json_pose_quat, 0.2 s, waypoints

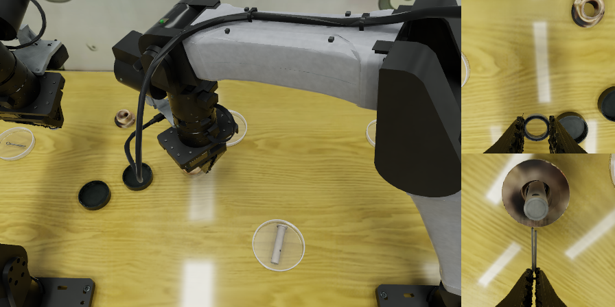R 204 52 72, -3 -4 -100, 65 -76 1, 5. L 254 296 122, 20 -1 -98, -6 -100 0, 20. Camera -86 1 564, 54 2 -84, 2 -100 0
{"right": {"position": [0.204, 0.052, 0.072], "rotation": [0.012, 0.938, 0.345, -0.022], "gripper": 0.005}, "left": {"position": [0.254, 0.296, 0.122], "rotation": [0.002, 0.994, -0.031, 0.103], "gripper": 0.020}}

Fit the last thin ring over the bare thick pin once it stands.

{"right": {"position": [0.208, 0.056, 0.065], "rotation": [0.008, 0.941, 0.337, -0.012], "gripper": 0.000}, "left": {"gripper": 0.000}}
